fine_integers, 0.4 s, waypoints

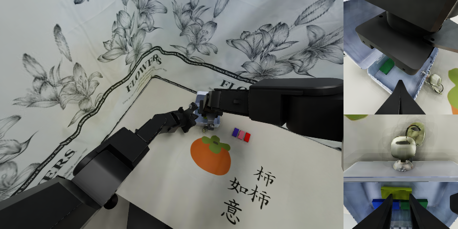R 589 -152 24, 13 -3 -99, 12 99 -1, 25. L 565 -92 46, 41 -77 -48, -88 -47 -1, 0. Base. Camera 218 27 685, 49 0 -87, 0 -100 0
58938,-15207,2362,1869,30078,-269,2480,56483,-9216,4617,19917,-12084,11875,0,0,0,0

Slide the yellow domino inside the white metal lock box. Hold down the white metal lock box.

58060,-14157,2565,1595,30230,-246,2442,56273,-8579,4039,20124,-12043,11717,0,-1,0,1
